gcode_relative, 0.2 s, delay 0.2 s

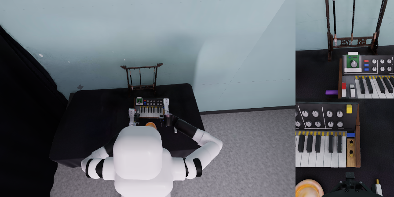R 470 -163 94, 57 -1 -82, -2 -100 0, 0. L 486 92 98, 90 -3 -43, -3 -100 0, 0. Camera -148 -30 1257, 57 1 -82, -1 -100 -1

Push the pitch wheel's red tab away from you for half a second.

T1 G91 G1 X-0.5 Y-0.7 Z0.8 A-0.1 B-0.1 C0.1 S0.0
